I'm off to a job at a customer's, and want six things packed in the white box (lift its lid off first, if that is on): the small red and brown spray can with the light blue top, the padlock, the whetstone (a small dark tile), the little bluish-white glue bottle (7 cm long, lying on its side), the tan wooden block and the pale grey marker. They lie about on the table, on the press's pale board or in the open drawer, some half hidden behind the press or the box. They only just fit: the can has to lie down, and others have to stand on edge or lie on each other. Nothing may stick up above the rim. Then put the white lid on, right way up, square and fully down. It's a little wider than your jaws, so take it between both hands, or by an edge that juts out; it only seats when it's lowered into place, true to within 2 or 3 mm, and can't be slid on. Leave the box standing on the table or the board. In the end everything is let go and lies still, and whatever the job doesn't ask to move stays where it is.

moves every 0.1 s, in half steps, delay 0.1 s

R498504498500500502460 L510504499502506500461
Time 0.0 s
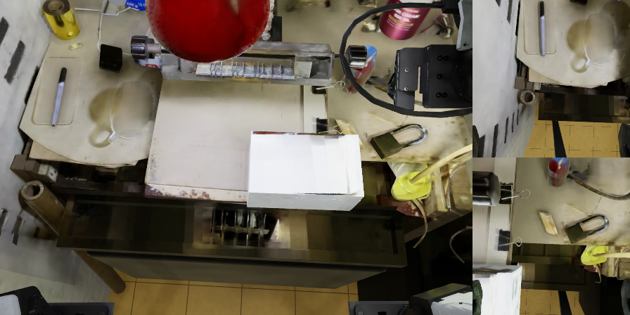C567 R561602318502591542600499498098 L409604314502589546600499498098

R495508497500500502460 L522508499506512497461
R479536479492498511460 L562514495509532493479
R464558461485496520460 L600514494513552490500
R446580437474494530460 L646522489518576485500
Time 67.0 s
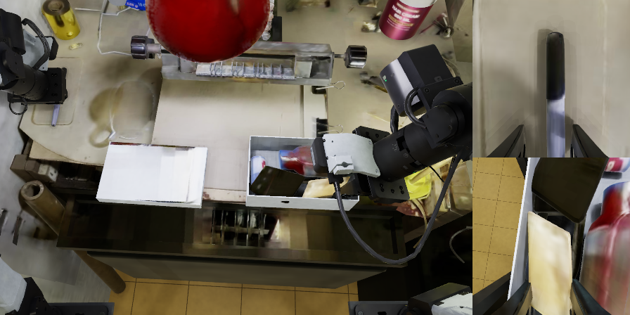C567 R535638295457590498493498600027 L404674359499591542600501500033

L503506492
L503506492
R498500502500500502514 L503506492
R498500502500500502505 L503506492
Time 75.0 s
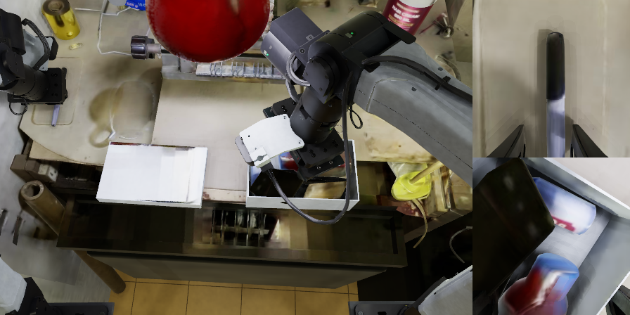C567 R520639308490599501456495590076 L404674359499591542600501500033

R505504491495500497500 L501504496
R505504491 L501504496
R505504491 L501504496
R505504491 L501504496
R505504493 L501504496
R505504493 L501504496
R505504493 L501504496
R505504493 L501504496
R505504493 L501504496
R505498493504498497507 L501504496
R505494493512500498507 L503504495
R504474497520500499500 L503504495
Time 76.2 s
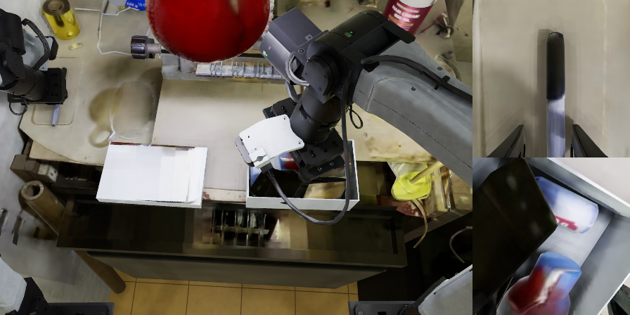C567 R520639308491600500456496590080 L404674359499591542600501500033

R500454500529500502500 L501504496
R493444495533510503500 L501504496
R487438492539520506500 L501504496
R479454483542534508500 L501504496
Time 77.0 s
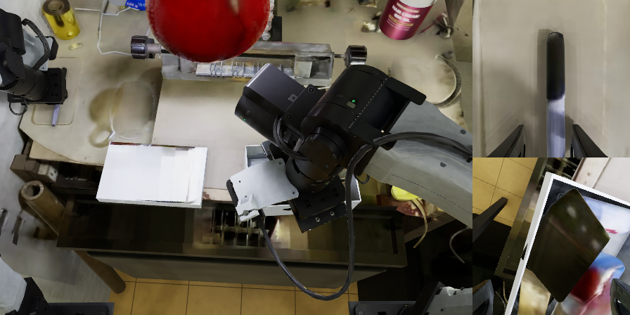C567 R520633294501600510466491594083 L404674359499591542600501500033

R469490537486522518500 L501504496
R475488520503510518500 L501504496
R471482524511504521500 L501504496
R469482535517504520500 L501504496
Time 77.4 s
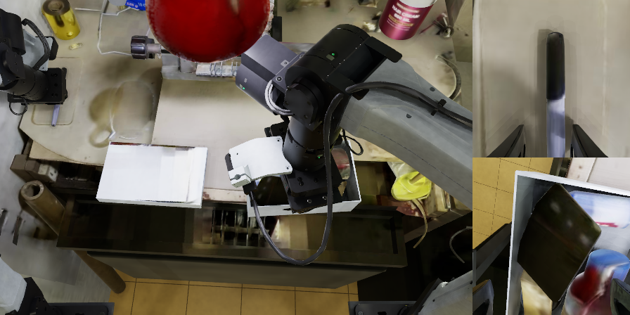C567 R520634295503600494477506597083 L404674359499591542600501500033

R467484537517504520500 L501504496
R469484537517504520500 L501504496
R473488534517502518500 L501504496
R476492528516502514500 L503504495
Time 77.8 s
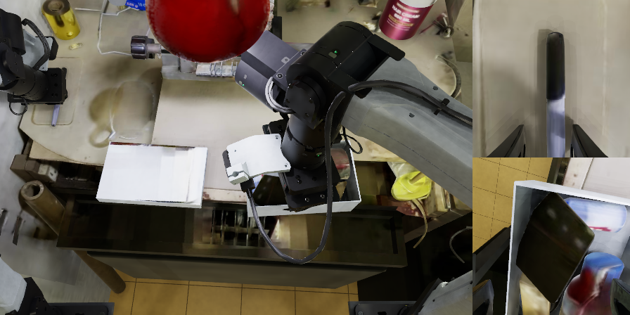C567 R518633295500600495478505597083 L404674359499591542600501500033

R483492523514502510500 L501504496
R488494518509500507500 L501504496
R494498511505500503500 L501504496
R499500508 L501504496
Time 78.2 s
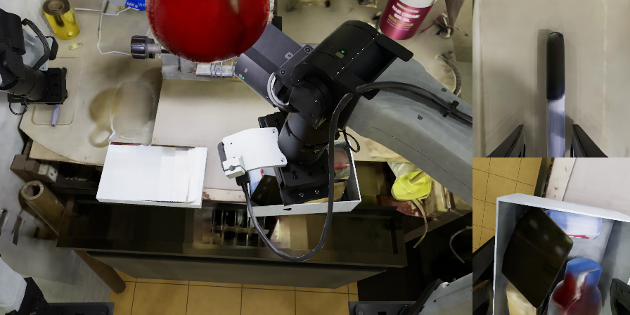C567 R516632298495600501478498598083 L404674359499591542600501500033

R501502504 L501504496
L501504496
L503504495
L501504496
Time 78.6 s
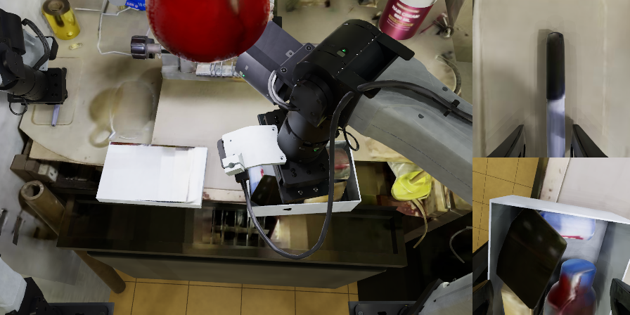C567 R515632299494600501479497598083 L404674359499591542600501500033

R502502500500500498460 L501504496
R502502500500500498460 L501504496
R502502500500500498460 L501504496
R502502500500500498463 L501504496
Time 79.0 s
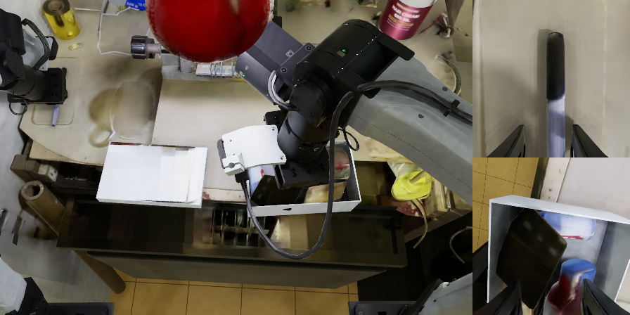C567 R515632299494600501479497598039 L404674359499591542600501500033

R502502500500500498472 L501504496
R502502500500500498492 L501504496
L501504496
L501504496
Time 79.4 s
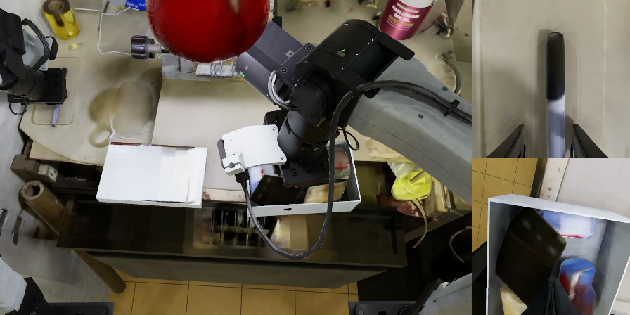C567 R516632299494600502479497598003 L404674359499591542600501500033

L503504495
R501508492498502502500 L503504495
R502516486497506507500 L501504496
R499524482497506507500 L501504496
R497526480499506508500 L501504496
R490522489501504508500 L501504496
R491522493501502508500 L501504496
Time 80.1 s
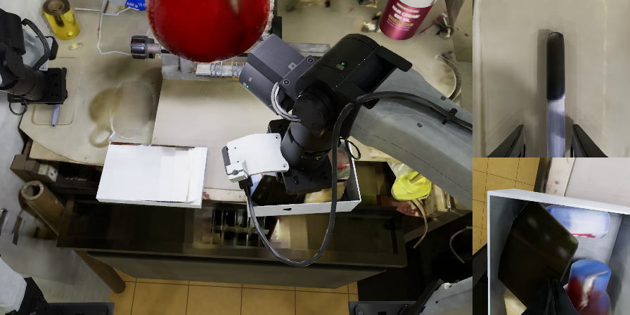C567 R517635297495600501481498598003 L404674359499591542600501500033

R491528493499500506500 L501504496
R491534493 L501504496
R493534495494500501500 L501504496
R493534497492500499500 L501504496
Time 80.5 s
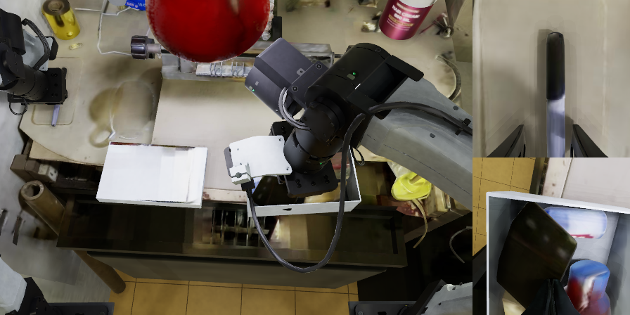C567 R517636297491600504482494598003 L404674359499591542600501500033

R492532503492500499500 L501504496
R493532509492500499500 L501504496
R494532511492500497500 L501504496
R492532515492500497500 L501504496
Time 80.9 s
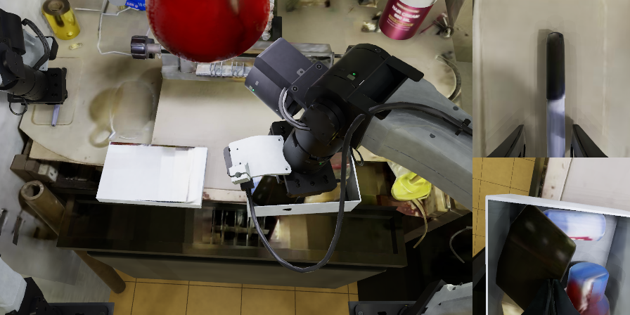C567 R516636298490599504482494598003 L404674359499591542600501500033

R496532513493498497500 L501504496
R499532508495498497500 L503504495
R499530508495498495500 L503504495
R501530508497498494500 L501504496
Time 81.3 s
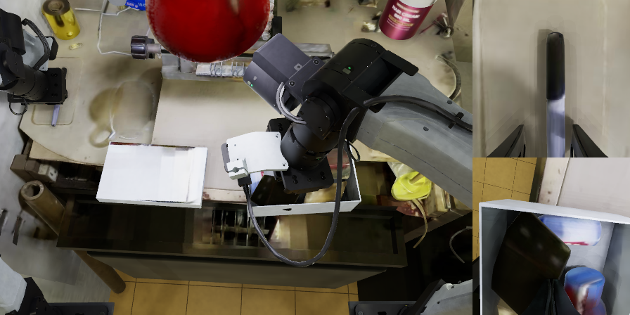C567 R515636298489599502482496598003 L404674359499591542600501500033

R501530508497498494500 L501504496
R501530508497500494500 L501504496
R501530508 L501504496
R501530508 L501504496
R499530508 L501504496
R499530506 L501504496
R499530506 L501504496
R499530506 L501504496
R499530506 L501504496
R500506502496504503540 L501504496
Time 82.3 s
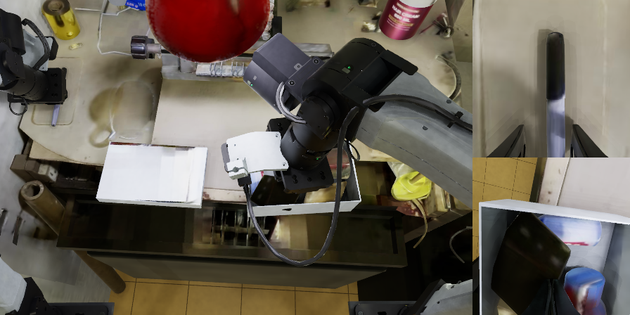C567 R515636298489599502482496598003 L404674359499591542600501500033

R500482500499508508540 L501504496
R500470498500512516540 L501504496
R494458513508518527530 L501504496
R480460505514528530520 L501504496
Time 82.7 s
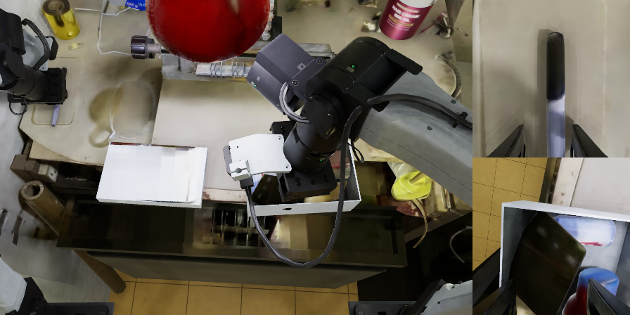C567 R516635297487599499484499599058 L404674359499591542600501500033

R467470485515534532505 L503504495
R461482467509532523500 L503504495
R458486472504530516500 L501504496
R468494490501524506500 L501504496
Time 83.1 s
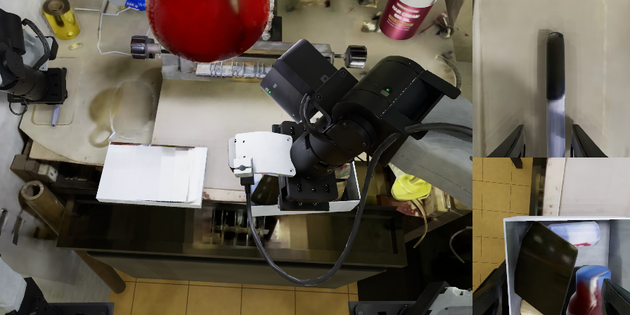C567 R513632295478597507498492600071 L404674359499591542600501500033

R484506500498518498500 L501504496
R492518503496512488500 L501504496
R492528503495508482500 L501504496
R494530499493504479500 L501504496
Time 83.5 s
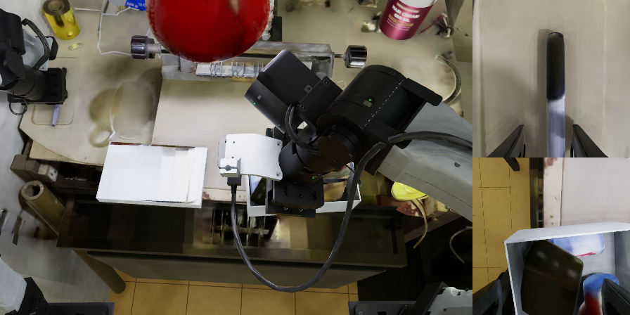C567 R511634294481598507505494600071 L404674359499591542600501500033

R498528498491504477500 L501504496
R500520498493504481500 L501504496
R501516496496502484500 L501504496
R503506493499502490500 L501504496
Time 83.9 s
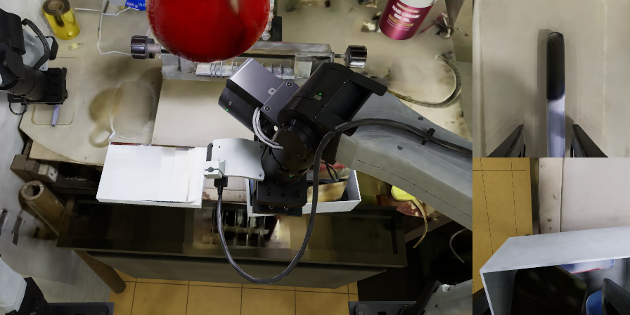C567 R510640295492600503506497600071 L404674359499591542600501500033

R501498494 L501504496
R501494494 L501504496
R501494494 L501504496
R501494494 L501504496
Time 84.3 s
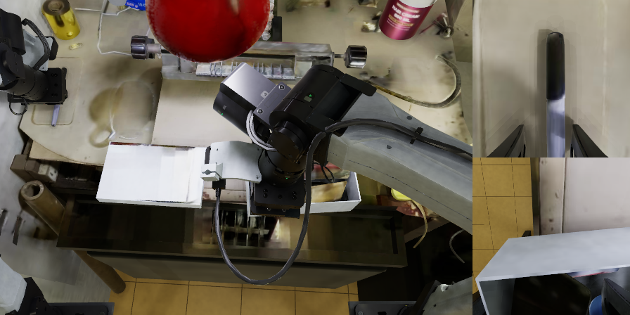C567 R510641295495600503506497600071 L404674359499591542600501500033

R501496494 L503504495
R499496496 L503504495
L501504496
L501504496
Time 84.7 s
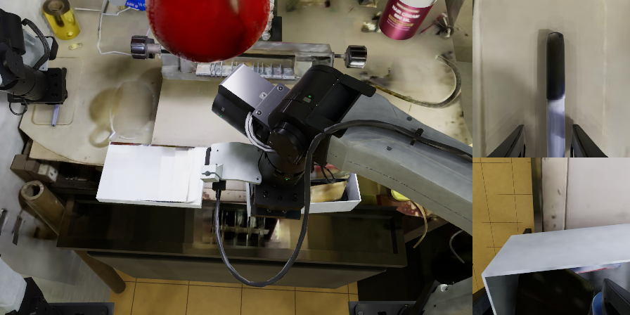C567 R511640294496600503507497600071 L404674359499591542600501500033

L501504496
L501504496
L501504496
L501504496
R498500498500496502494 L501504496
R498500498500492502494 L501504496
R500500498500492502488 L501504496
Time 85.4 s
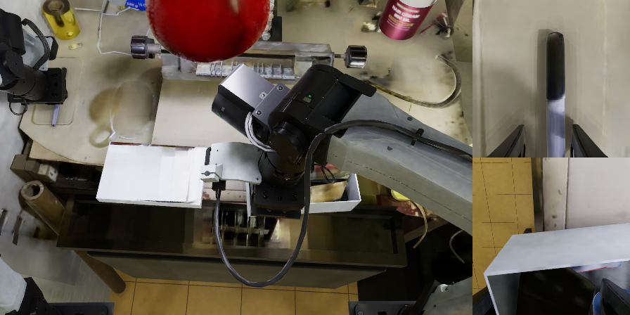C567 R510640294496600503507497600067 L404674359499591542600501500033

R500500498500492502488 L501504496
R500500498500494502488 L501504496
R500500498500498502488 L501504496
R502500498500502500490 L501504496
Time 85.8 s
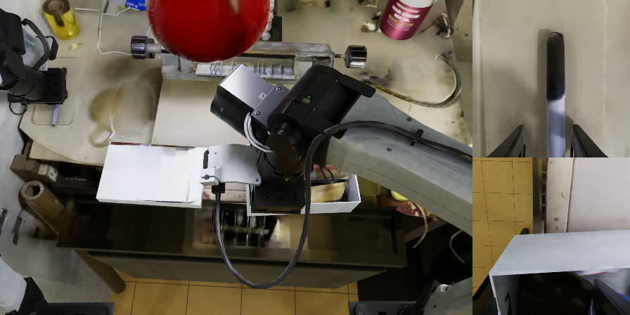C567 R510640294495600504502496600056 L404674359499591542600501500033

R505502495498504498492 L501504496
R505502495498504498494 L501504496
R505502495498504498494 L503504495
R505502495498502498504 L503504495
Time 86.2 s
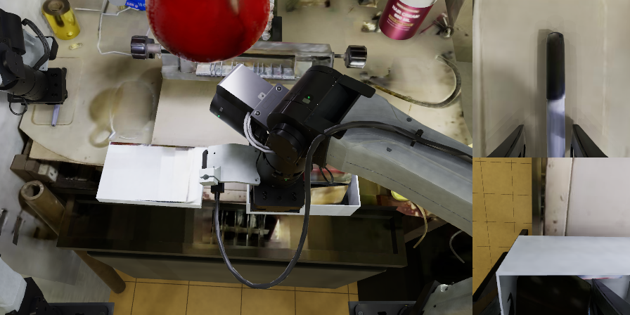C567 R509640294495600504501496600055 L404674359499591542600501500033

R505502495 L501504496
R505502495 L501504496
R505502495 L501504496
R505502495 L501504496
R505502495 L501504496
R505502495 L501504496
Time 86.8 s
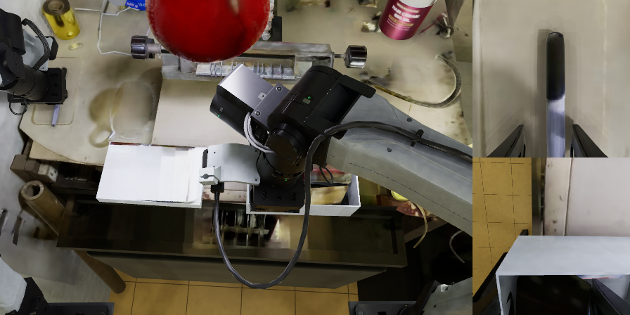C567 R509640294495600504502496600054 L404674359499591542600501500033

R506502499 L501504496
R505502503 L501504496
R505500507 L501504496
R504500512 L501504496
R504500514 L501504496
R504500516 L501504496
R504500516 L501504496
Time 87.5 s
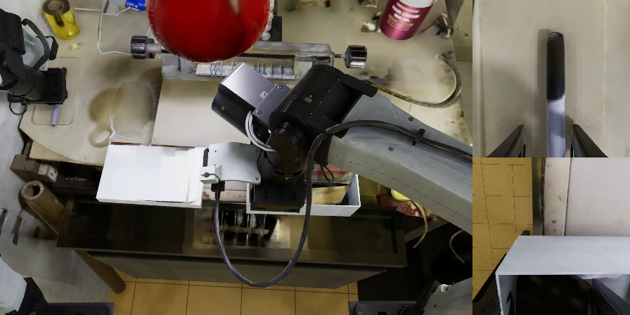C567 R510640294494600503503497600054 L404674359499591542600501500033

R504500516 L501504496
R504500516 L503504495
R504500516 L503504495
R504500516 L501504496
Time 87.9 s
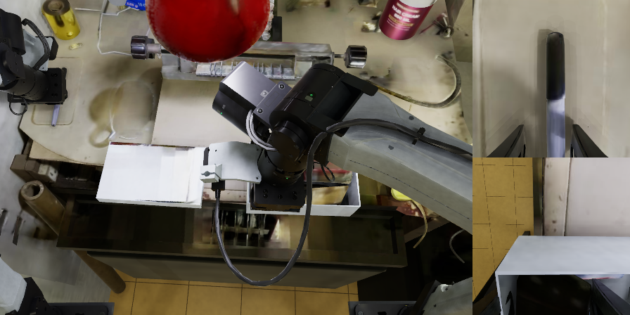C567 R510640294494600502503498600054 L404674359499591542600501500033

R502500514 L501504496
R502502512 L501504496
R502502512 L501504496
R502502512 L501504496
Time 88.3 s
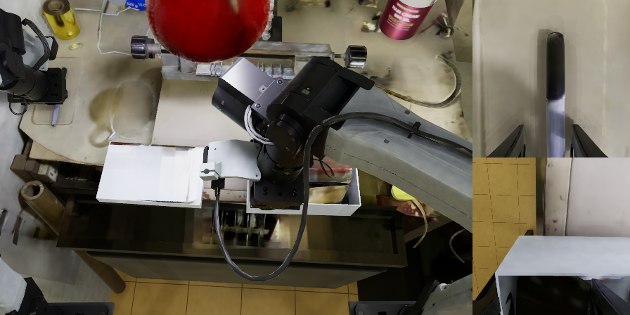C567 R510640295494600500503500600054 L404674359499591542600501500033

R502502512 L501504496
R499502510 L501504496
R499502510 L501504496
R499502510 L501504496
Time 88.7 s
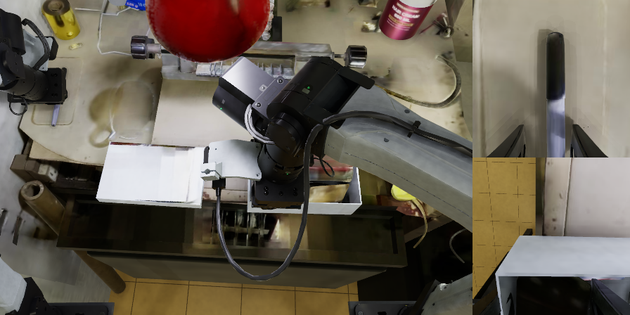C567 R510640295495600500502500600054 L404674359499591542600501500033

R499500508 L501504496
R499500506 L501504496
R497500505 L501504496
R496500503 L501504496
